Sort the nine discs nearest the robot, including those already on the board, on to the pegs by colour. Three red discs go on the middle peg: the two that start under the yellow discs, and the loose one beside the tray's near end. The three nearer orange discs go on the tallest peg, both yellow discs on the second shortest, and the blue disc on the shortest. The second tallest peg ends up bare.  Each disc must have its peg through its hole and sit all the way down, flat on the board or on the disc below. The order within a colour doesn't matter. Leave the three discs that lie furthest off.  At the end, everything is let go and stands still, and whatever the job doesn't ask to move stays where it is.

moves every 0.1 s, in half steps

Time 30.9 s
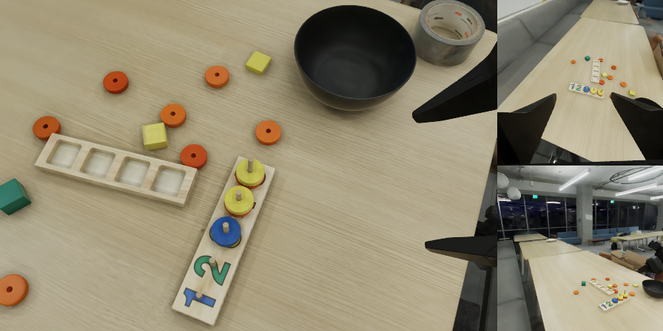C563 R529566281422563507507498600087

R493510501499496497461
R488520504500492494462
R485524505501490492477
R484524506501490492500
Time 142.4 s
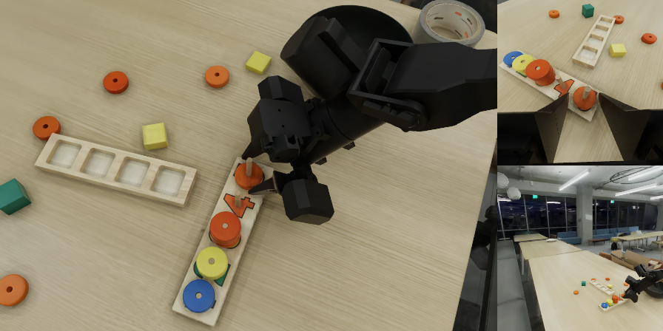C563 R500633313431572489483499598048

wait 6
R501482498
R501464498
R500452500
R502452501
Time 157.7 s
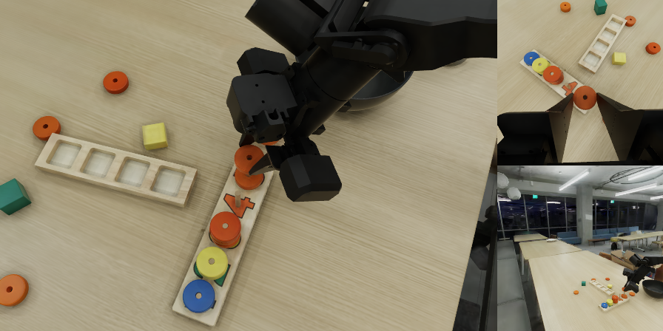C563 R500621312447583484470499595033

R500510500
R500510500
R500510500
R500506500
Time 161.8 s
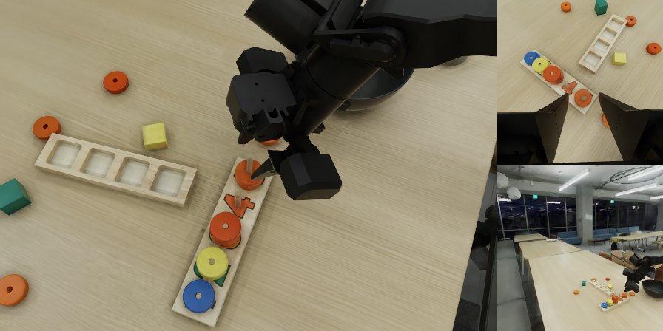C563 R500620313447583484469499595047

R502460501
R501458498
R502470505
R504480510
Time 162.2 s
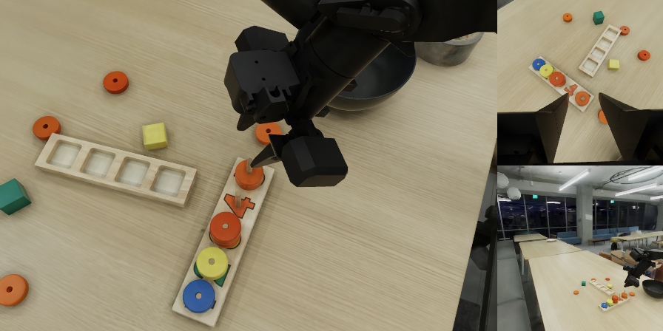C563 R500613313447583484469499595047

R505498515500512500500
R504508517501522498500
R504514517499532497500
R505514515499536497500
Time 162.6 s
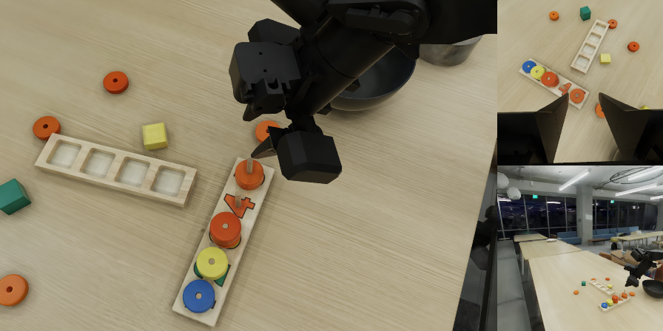C563 R501614316446584491481498598047

R503514514499538497500
R505516515497538497500
R505516515498538499500
R505516515498540499500
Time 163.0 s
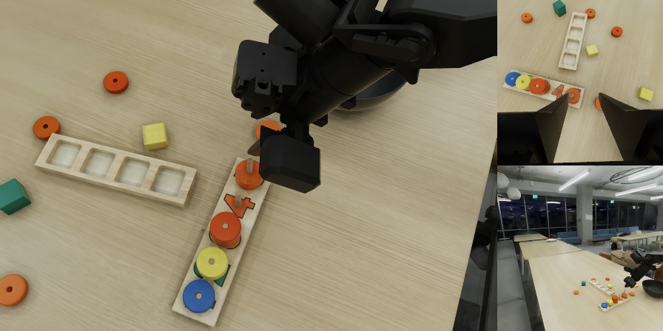C563 R502616319447585504507499600047

R505514515498540499500
R505512515497540497500
R505516513497538497500
R505516515499538497500
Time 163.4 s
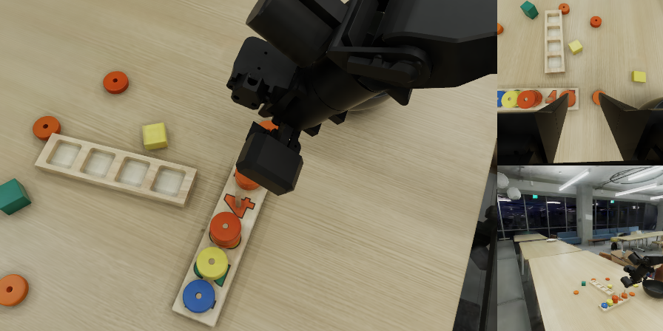C563 R502619322452586519537499593047

R505516515498538499500
R505516513496538498500
R505518513496540498500
R505516515496540498500
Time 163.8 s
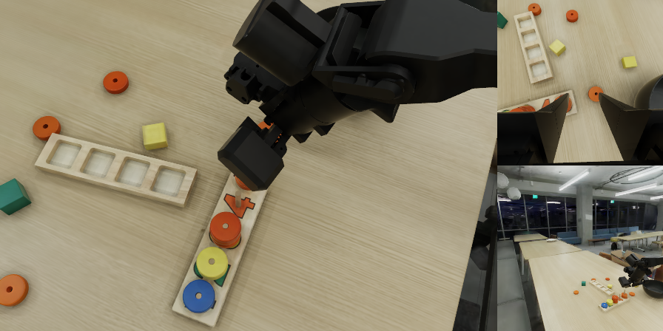C563 R503622324459587529557499582047

R505516513496538498500
R505514513496538498500
R505514513497538497500
R505516513496536498500
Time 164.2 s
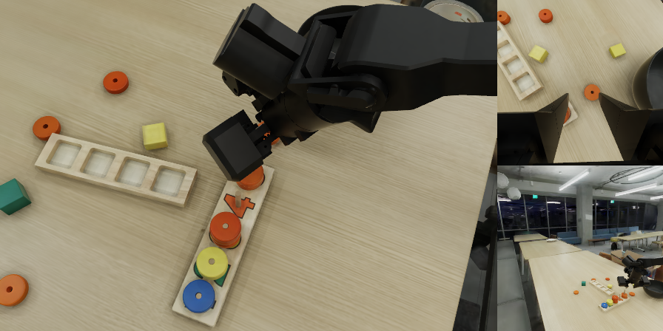C563 R504624327471588538579499562047

R504510510498524499500
R503508508498520499500
R503508508498522499500
R502510510498526499500
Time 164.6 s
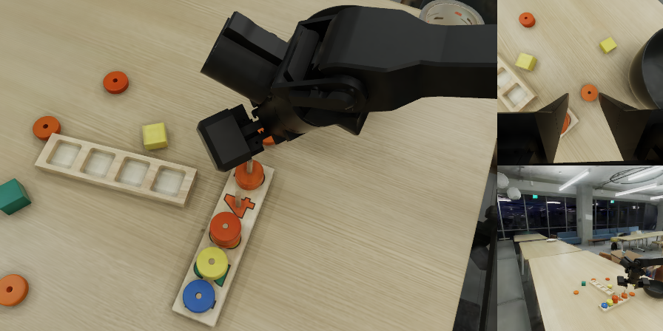C563 R505626328478588542588499548047

R502508505498514499500
R502506505500512500500
R502508505498516499500
R502508505498520499500
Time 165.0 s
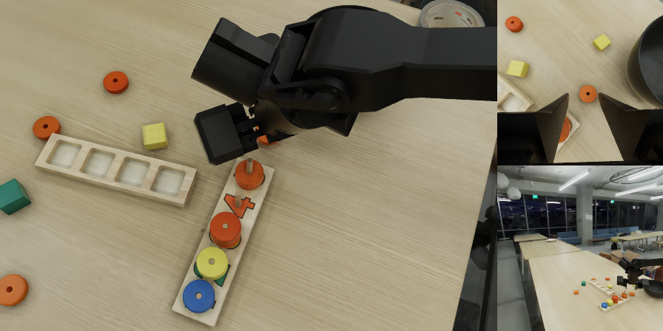C563 R505627329483589543592499538047

R504506506498520499500
R503506503500512500500
R503506503500508500500
R502508505498508499500
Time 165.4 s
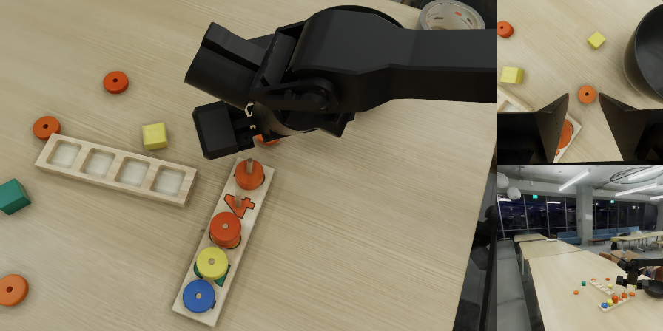C563 R505628330487589544595499530047

R501508507498510499500
R503508508498512499500
R504508506500512500500
R503508508500512500500
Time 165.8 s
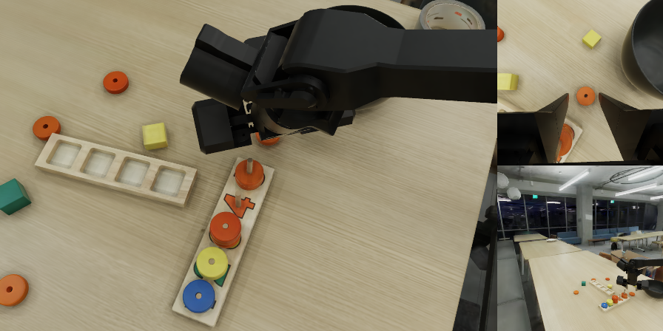C563 R506630331491589545597499523047

R502506505498508499500
R501504503
hold
hold
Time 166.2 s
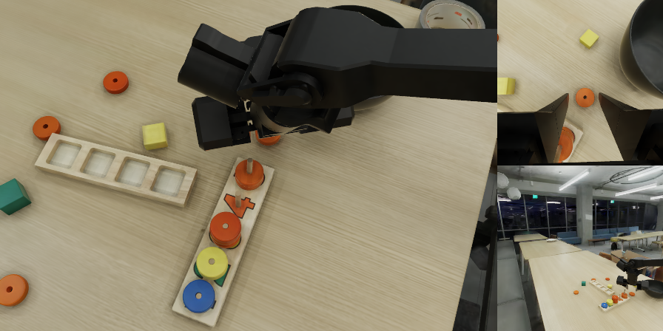C563 R506630332492589545598499520047

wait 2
R503506499
R502512501
R503512499
R503510499
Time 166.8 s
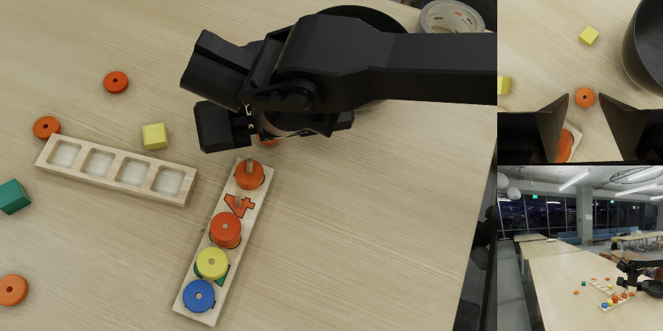C563 R506632332492589544598498520047

R503508499
R501508498
R501508498
R501510498
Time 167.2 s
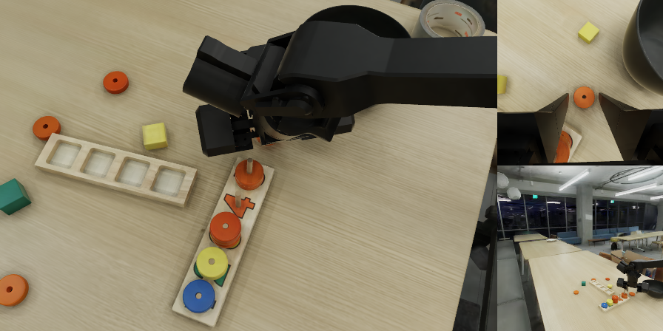C563 R507634331492589544598498520047

R502508501
R500508500
R500510500
R501510498
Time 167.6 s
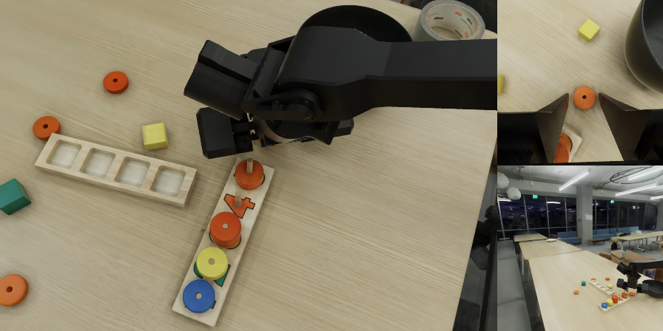C563 R507635331492589544598499520047

R501510498
R500510500
R500508500
R501504498500500500494
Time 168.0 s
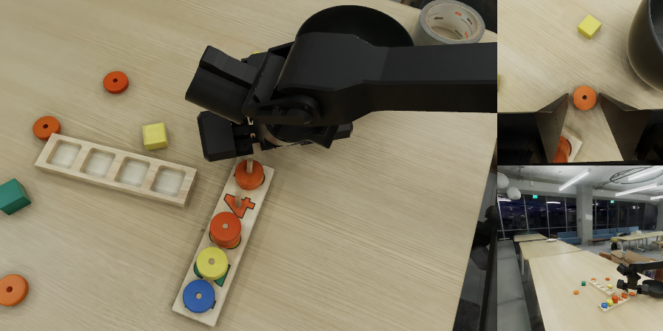C563 R507637331492589544598498520046

R500500500500500500494
R500500500500500500489
R498498499500500500489
R500500500500500500489
